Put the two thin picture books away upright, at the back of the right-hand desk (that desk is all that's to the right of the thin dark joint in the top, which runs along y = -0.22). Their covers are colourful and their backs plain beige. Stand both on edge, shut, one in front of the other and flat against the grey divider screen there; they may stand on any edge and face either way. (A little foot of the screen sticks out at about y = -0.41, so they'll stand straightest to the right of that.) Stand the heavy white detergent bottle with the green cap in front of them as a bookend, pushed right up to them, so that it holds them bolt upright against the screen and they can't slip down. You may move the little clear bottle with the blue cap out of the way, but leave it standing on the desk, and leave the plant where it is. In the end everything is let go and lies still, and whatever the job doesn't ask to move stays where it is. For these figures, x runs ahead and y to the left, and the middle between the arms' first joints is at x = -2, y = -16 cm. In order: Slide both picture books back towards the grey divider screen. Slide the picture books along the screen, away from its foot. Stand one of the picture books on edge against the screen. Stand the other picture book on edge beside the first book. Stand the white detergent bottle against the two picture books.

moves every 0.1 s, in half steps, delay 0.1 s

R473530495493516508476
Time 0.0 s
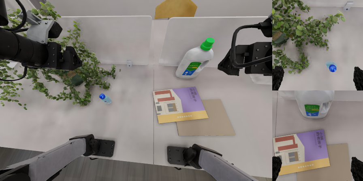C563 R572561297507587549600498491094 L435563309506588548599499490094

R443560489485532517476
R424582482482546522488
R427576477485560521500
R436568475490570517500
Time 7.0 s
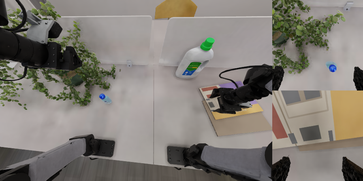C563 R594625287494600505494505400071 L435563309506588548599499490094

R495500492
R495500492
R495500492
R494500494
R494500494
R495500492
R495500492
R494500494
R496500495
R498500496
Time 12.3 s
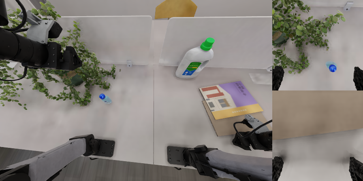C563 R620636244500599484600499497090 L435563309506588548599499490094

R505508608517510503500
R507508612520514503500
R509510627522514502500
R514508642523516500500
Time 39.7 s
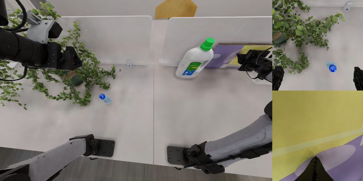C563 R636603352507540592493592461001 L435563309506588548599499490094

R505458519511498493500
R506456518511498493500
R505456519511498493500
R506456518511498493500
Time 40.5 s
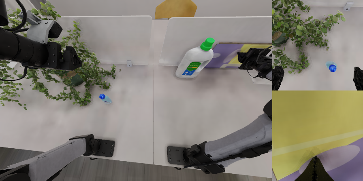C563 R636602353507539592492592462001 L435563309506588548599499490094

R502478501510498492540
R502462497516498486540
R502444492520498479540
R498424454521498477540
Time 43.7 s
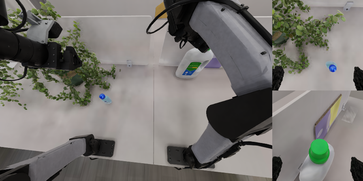C563 R567565340580547537542500409093 L435563309506588548599499490094

R498508503
R498506503
R498504503
R498504503
R498504503
R498504503
R498504503
R498504503
R498504503
R499504502
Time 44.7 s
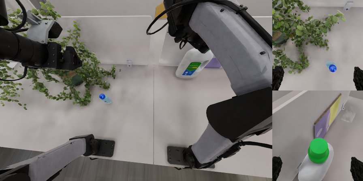C563 R567566340580548537542499409093 L435563309506588548599499490094

hold
hold
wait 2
R510532503500512496500
R519564507500524493500
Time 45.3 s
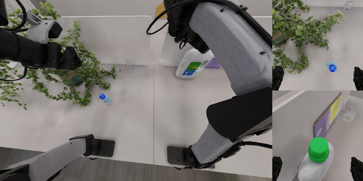C563 R567566340579548537542499409093 L435563309506588548599499490094

R529586510500532493500
R534602514497534489500
R535592512497534489500
R534572506500532488500
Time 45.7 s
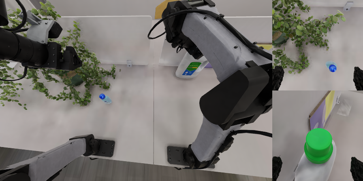C563 R570578342583549526530499405093 L435563309506588548599499490094

R530552504502526489500
R527538502502520489500
R523530500500514488500
R522530502499512490500
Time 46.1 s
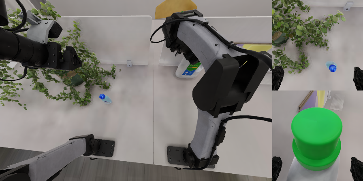C563 R575588342586548516518500402093 L435563309506588548599499490094

R515524502497508489500
R511520502495504490500
R506516501495502490500
R505514503495502490500
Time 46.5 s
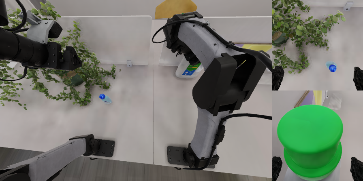C563 R576589342587548514515502401093 L435563309506588548599499490094

R505514503495502490500
R505514503495502490500
R503514502494502491500
R503508499494500494500
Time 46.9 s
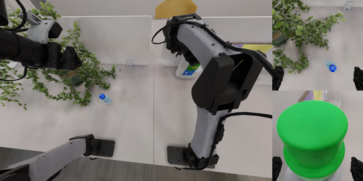C563 R577591343588545513514501401093 L435563309506588548599499490094

hold
R499492497
R499494497
R499494497
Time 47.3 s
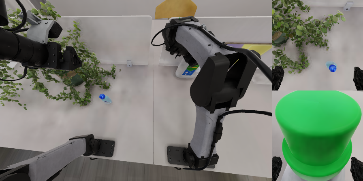C563 R577592343589544512514499401093 L435563309506588548599499490094

R498496499
R498496499
R497496501
R500496500
R500496500
R499496502
R499496502
R499496502
R500496500
R499496502
R499496502
R499496502
hold
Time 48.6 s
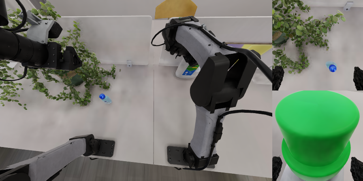C563 R577592343589544512514498401093 L435563309506588548599499490094

hold
hold
R498498499502500501460
R498500499502500501460
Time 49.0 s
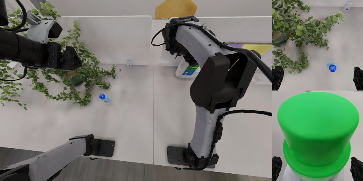C563 R577591343589544512514498401083 L435563309506588548599499490094

R500500500502500501460
R500500500502502501460
R500500500502502501460
R500500500502500501460
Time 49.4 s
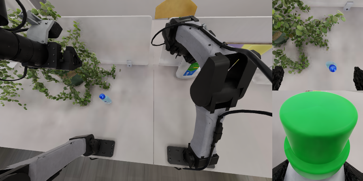C563 R577591343589544512514498401059 L435563309506588548599499490094

R500500500502500501460
hold
hold
hold
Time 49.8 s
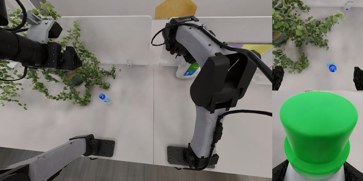C563 R577591343589544512514498401059 L435563309506588548599499490094

hold
R506466501508500491490
R513432501516500482490
R518392497522500471490
R523352493530500462490
R525342490532496463490
R527332486533492464490
R540330477537492466490
R549326474539492470490
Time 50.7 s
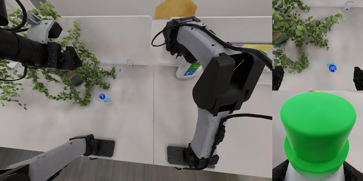C563 R577590342589544516519498402058 L435563309506588548599499490094

R561332474543494472490
R567338475544496473490
R567346482546496474490
R561350488548492478490
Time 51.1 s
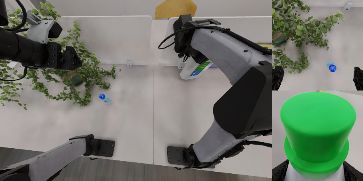C563 R584585337586545525529498404058 L435563309506588548599499490094

R559348496555488479490
R557340502559484480490
R563326508565476478490
R568312515570470477490
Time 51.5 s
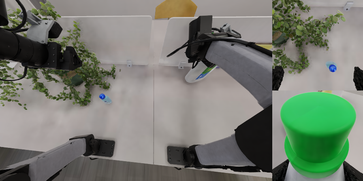C563 R590586334580548537543497410058 L435563309506588548599499490094

R571294518576464471490
R570276524579458466490
R564264530580452460490
R555250536583448457490
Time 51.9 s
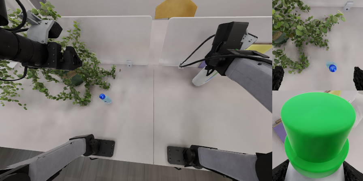C563 R600587331571549550558499419057 L435563309506588548599499490094

R547242538584446450490
R540234538583442445490
R535230538582442442490
R532226536581440439490
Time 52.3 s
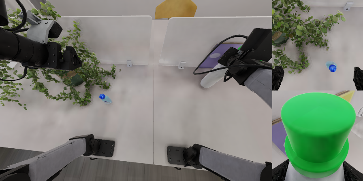C563 R610588330558550564575499434057 L435563309506588548599499490094

R530226535579438436490
R526228534577434432490
R524238538570432430490
R525246543567428428490
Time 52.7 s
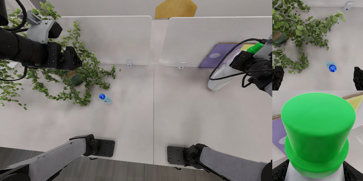C563 R617587328542551575587501451057 L435563309506588548599499490094

R529260548561424430490
R532274552558420432490
R532288540557418437490
R528304527556416438490
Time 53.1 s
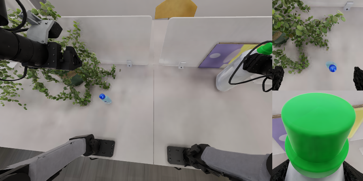C563 R625585327523548585596501474057 L435563309506588548599499490094

R523308551557430441490
R517312580559444442490
R502314593559456445490
R484314591560460448490
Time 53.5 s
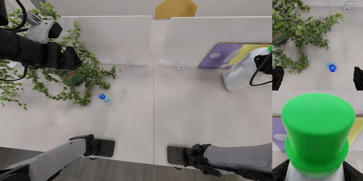C563 R634585328509546588599500489057 L435563309506588548599499490094

R477314584562464449490
R483308581565468446490
R493304577568472446490
R500300573571474445490
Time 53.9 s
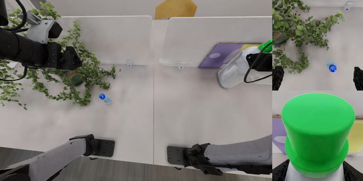C563 R632589334504547588600502495057 L435563309506588548599499490094

R504320563566476449490
R505342557563478454490
R505384545553482467490
R503426537542486477490
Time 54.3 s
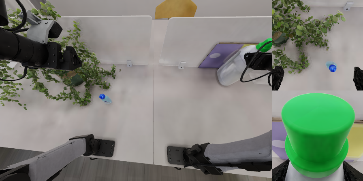C563 R633591338505543590600501494057 L435563309506588548599499490094

R497468524531488488490
R493508515519490500490
R494508513517490499490
R494506513513490498490
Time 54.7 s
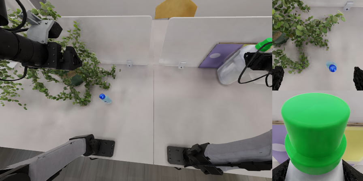C563 R634591339505539592600501495057 L435563309506588548599499490094

R494506513510492499490
R494506513510492499490
R495506511510492499490
R495506511510492499490
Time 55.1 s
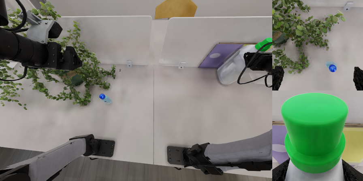C563 R633591339504537593600501495056 L435563309506588548599499490094

R498506511508492498490
R498506511507494500490
R499506509505496499490
R499506506
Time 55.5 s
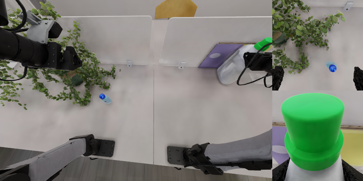C563 R633591339502534594600501497056 L435563309506588548599499490094

R500506504
R499506506
R500506504498498499539
R498506503498498499539
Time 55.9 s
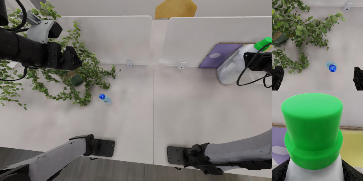C563 R633591340502533594600501498063 L435563309506588548599499490094

R498506503498498499530
R497496501
R497490501
R498490499
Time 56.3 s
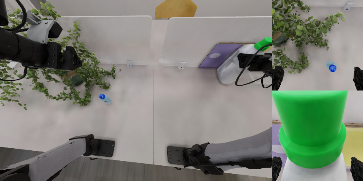C563 R633593340501534594600502498093 L435563309506588548599499490094

R498490499
R498476480
R496462460502502501500
R495436439
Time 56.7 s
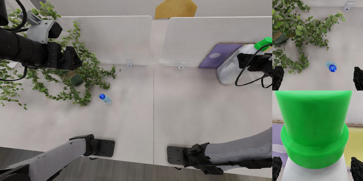C563 R633593340500534594600502499093 L435563309506588548599499490094

R491408422
R492382420
R488376427
R486386442
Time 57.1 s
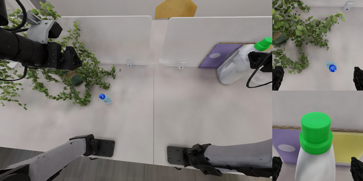C563 R633579330502532595600501498093 L435563309506588548599499490094

R487396452
R487430464
R486458473
R489476479
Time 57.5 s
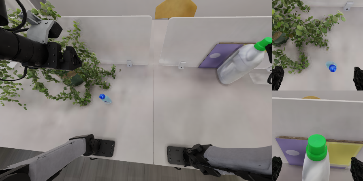C563 R633569327501532595600500499093 L435563309506588548599499490094

R493478481
R494472482
R496470484
R497470486
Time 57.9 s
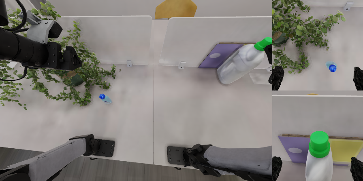C563 R632570326500534594600504499093 L435563309506588548599499490094

R496472491
R498482496
R500496500
R503506499
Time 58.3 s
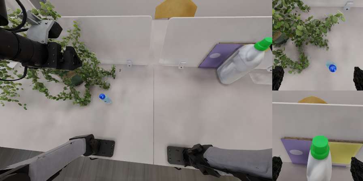C563 R631565324501532595600501498093 L435563309506588548599499490094

R503506499
R502506501
R502506501
R502506501
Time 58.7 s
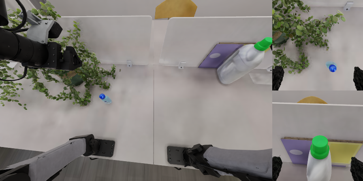C563 R631565324501532595600501498093 L435563309506588548599499490094

R502506501
R502506501
R502506501
R502506501
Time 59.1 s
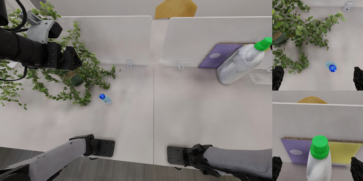C563 R631565324501532595600501498093 L435563309506588548599499490094

R502506501
R502506501
R502504501
R502504501
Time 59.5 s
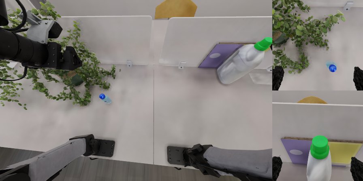C563 R631565324501532595600501498093 L435563309506588548599499490094

R502504501
R502504501
R502504501
R502504501
R502504501
R502504501
R502504501
R502504501
R502504501
R502504501
R502504501
R502504501
done
